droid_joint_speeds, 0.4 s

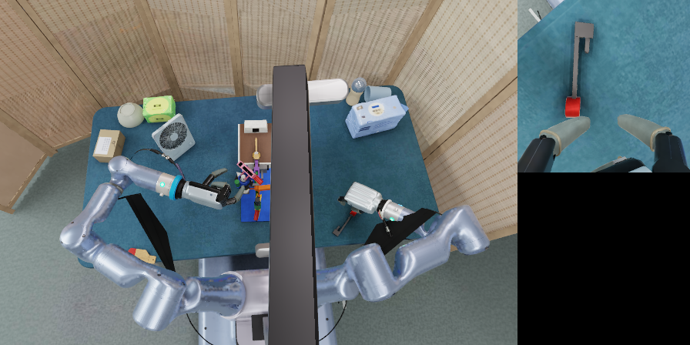R joints 20 -63 -1 -72 52 -71 192, 268 -322 98, 3 13 -99, 59 80 12, 25, tips 3 75 131, 5 124 138, -7 87 84, -25 86 81, -44 91 80. L joints -35 -71 -64 -74 9 -92 192, 299 75 373, 63 -74 -23, -77 -64 -3, 62, tips -1 54 138, 0 136 146, 11 83 87, 29 84 82, 48 90 80. Camera -38 22 1253, 37 -2 -93, -8 -100 -1

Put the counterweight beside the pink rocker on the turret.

[-0.02, -0.10, 0.03, 0.21, -0.05, 0.12, 0.15, 0.68, 0.000, 0.000, 0.000, 0.000, 0.000, 0.000, 0.000, 0.000, 0.000, 0.000, 0.000, 0.000, 0.000, 0.000, 0.000, 0.00, 0.00, 0.00, 0.00, 0.00, 0.00, 0.00, 0.30, 0.000, 0.000, 0.000, 0.000, 0.000, 0.000, 0.000, 0.000, 0.000, 0.000, 0.000, 0.000, 0.000, 0.000, 0.000]
